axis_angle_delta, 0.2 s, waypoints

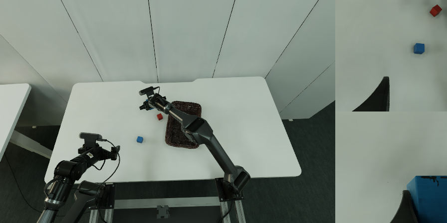R 495 66 82, 49 19 -85, 38 -92 1, 50. L 169 250 253, 60 -22 -77, -22 -97 11, 100. Camera -104 -20 998, 51 -1 -86, -6 -100 -2

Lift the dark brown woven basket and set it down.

right position: 1.5 -3.3 3.5; rotation: 0.15 0.05 0.99 11.1; gripper: 1.0
left position: 4.7 -6.6 -1.8; rotation: -0.44 0.83 -0.34 11.3; gripper: 6.0
